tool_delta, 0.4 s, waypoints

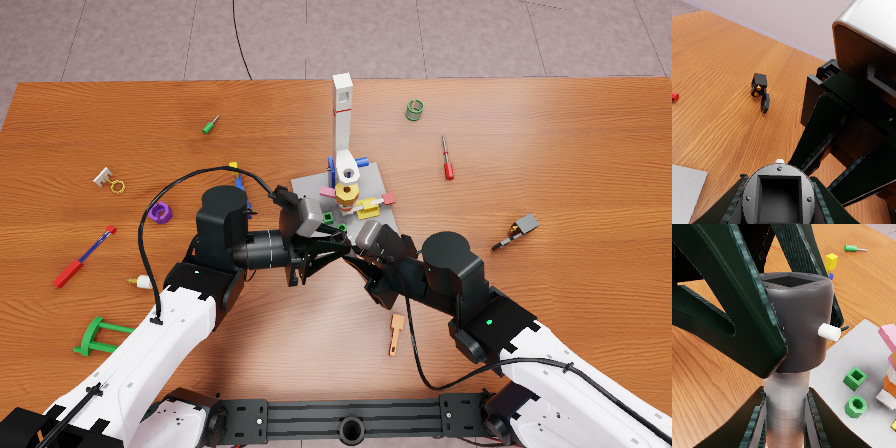R 30 608 191, -78 43 46, 50 -1 86, 18. L 10 575 201, 96 22 17, 24 -31 -92, 28. Camera 795, 1 93 38, 100 -1 0

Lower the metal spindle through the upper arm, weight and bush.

R496500499501501500531 L501501500501500500472
